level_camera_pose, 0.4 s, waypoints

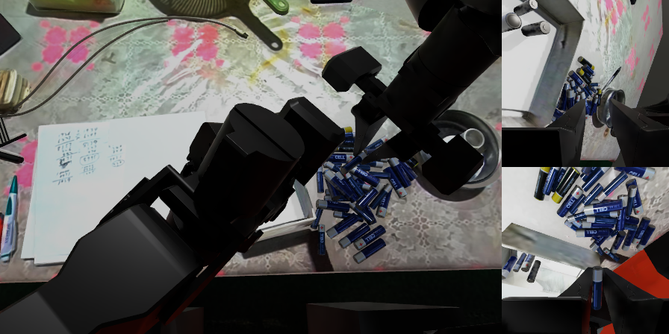R 141 417 166, -27 93 -24, 62 -2 -78, 7. L 57 411 150, 52 66 54, 48 -75 45, 21. Camera 545, 0 94 33, 100 0 0
R535604292473593476562498422007 L514603287552566554548425545021

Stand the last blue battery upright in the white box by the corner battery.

R530604294469591471567499426002 L518599283568541561530409527022
